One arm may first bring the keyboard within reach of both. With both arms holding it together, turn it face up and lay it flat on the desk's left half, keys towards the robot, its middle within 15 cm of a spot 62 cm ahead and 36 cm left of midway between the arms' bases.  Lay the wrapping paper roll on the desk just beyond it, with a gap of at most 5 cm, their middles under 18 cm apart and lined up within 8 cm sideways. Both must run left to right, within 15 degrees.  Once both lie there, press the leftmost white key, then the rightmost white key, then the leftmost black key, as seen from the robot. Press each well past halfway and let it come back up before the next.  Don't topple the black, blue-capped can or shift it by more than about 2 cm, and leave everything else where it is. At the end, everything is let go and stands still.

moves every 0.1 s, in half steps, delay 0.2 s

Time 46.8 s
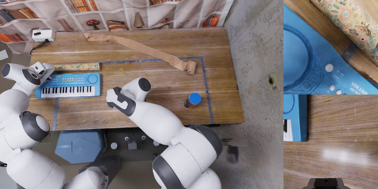C574 R465756317451587505587548507000e530636239 L349772352526594520574467559000e386662254

R403532525505502503500 L494488431508536492500
R408532526 L495488433506536492500
R406532527 L495488433506536490500
R406534529504502501500 L495488433506536490500
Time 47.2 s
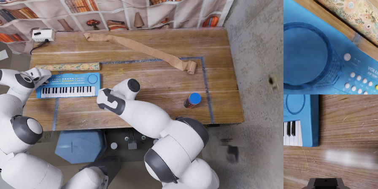C574 R451760319450586507587550506000e524642245 L344773346533592520582462542000e381662250

R409532530 L496488437506536492500
R407534531506500498500 L494490437508536492500
R409534532508500498500 L494492439508536492500
R415532531508500498500 L495494441506534492500
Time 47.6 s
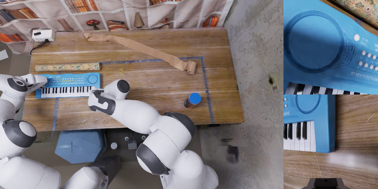C574 R436765321449586508586551506000e516649250 L339772338540590519587456523000e376662246

R437524527506500498500 L500496454502526493500
R447520526 L502498460501524496500
R455514526506500498500 L503498466501522496500
R459512525506500498500 L504498468499520496500
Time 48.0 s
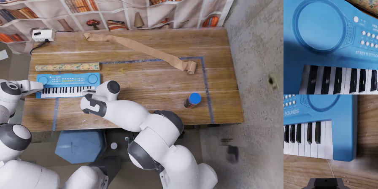C574 R426769322449586509586551506000e510655253 L336772333545588518588453510000e374662243

R460510523505500497500 L501500471499518496500
R466510519505500497500 L501500473497516497500
R470508518505498497500 L500500475498516499500
R473506515 L500502477496514499500
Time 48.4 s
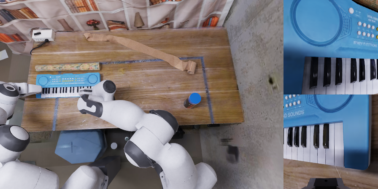C574 R421771324449586510586551506000e506659254 L335772330548586517587452501000e372662242

R477506516 L501502479496514499500
R477504516 L501502479496514499500
R479504516 L499504480496514499500
R485502514 L499504482494510500500
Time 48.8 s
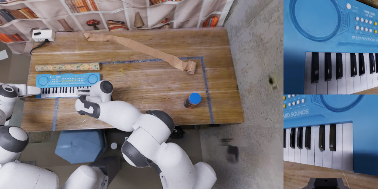C574 R417772325449586510586550506000e504662254 L335772328549586517587451496000e372662241

R488500511 L502504483494508500500
R493500512 L503504487492508500500
R497498511 L505506486492508500500
R496498509 L505506486492508500500
